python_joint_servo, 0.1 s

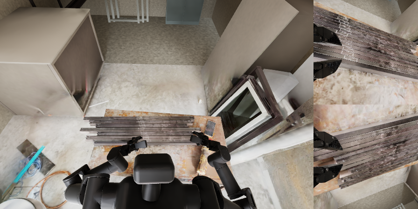R joints 12 -47 -3 -120 21 23 51, 480 -304 130, 60 31 -74, 80 -25 55, 35. L joints -14 46 -48 -141 -25 68 -35, 417 104 124, 59 -34 -73, -80 -29 -52, 36. Camera -85 -14 1231, 62 1 -79, 3 -100 2
right.servo_j([0.207, -0.822, -0.050, -2.093, 0.362, 0.394, 0.891])
right.gripper.move(0.035)
left.servo_j([-0.243, 0.798, -0.829, -2.467, -0.433, 1.188, -0.616])
left.gripper.move(0.036)

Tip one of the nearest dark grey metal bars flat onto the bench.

right.servo_j([0.221, -0.867, -0.002, -2.080, 0.398, 0.289, 0.878])
right.gripper.move(0.027)
left.servo_j([-0.393, 0.774, -1.012, -2.388, -0.507, 1.170, -0.664])
left.gripper.move(0.026)
